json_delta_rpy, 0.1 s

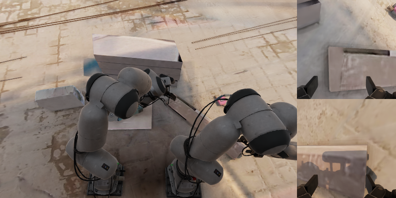R 135 -610 73, 29 31 -91, -63 -65 -42, 89. L 476 -172 73, 3 -51 -86, -62 -68 39, 89. Camera -140 -28 1172, 48 1 -88, 2 -100 0

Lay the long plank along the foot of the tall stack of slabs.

{"right": {"position": {"x": 0.3, "y": -0.2, "z": -0.3}, "grip": 0.99}}
